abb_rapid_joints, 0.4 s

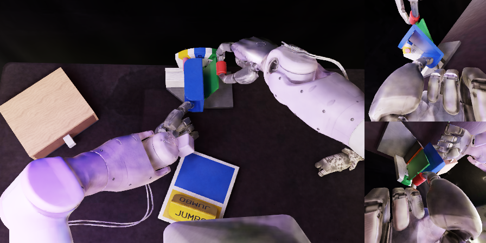R joints 101 -24 -34 59 -57 0 3, 617 -49 168, 1 47 -88, -100 1 -1, 30, tips -57 -75 197, -51 -111 197, -28 -77 100, -9 -79 93, 10 -87 83. L joints 87 -18 -41 73 82 -8 17, 561 30 62, 71 -70 -2, -3 0 -100, 5, tips -43 88 191, -43 101 190, -23 75 103, -3 77 97, 16 85 87. Camera 172 64 1050, 33 -1 -95, -2 -100 0
T_ROB_R: MoveAbsJ [101.4,-23.7,-34.3,59.2,-56.9,-0.1,2.8], vmax, fine, tool0;
T_ROB_R: g_MoveTo 29.6;
T_ROB_R: Set_thumb [-56.5,-75.5,197.1];
T_ROB_R: Set_index [-51.2,-111.4,196.6];
T_ROB_R: Set_middle [-27.6,-76.6,99.7];
T_ROB_R: Set_ring [-8.8,-79.0,93.1];
T_ROB_R: Set_little [9.5,-86.9,82.8];
T_ROB_L: MoveAbsJ [87.2,-18.0,-41.2,73.0,81.7,-8.4,17.4], vmax, fine, tool0;
T_ROB_L: g_MoveTo 5.4;
T_ROB_L: Set_thumb [-42.8,88.3,190.6];
T_ROB_L: Set_index [-43.4,100.8,190.3];
T_ROB_L: Set_middle [-22.6,75.2,102.6];
T_ROB_L: Set_ring [-2.9,77.1,96.9];
T_ROB_L: Set_little [15.6,84.7,87.3];

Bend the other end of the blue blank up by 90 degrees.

T_ROB_R: MoveAbsJ [98.7,-26.2,-35.8,56.5,-58.5,-1.5,7.6], vmax, fine, tool0;
T_ROB_R: g_MoveTo 8.8;
T_ROB_R: Set_thumb [-56.4,-75.3,197.1];
T_ROB_R: Set_index [-50.8,-110.7,196.4];
T_ROB_R: Set_middle [-27.6,-76.5,99.7];
T_ROB_L: g_MoveTo 0.0;
T_ROB_L: Set_thumb [-42.8,88.3,190.7];
T_ROB_L: Set_index [-43.4,101.1,190.5];
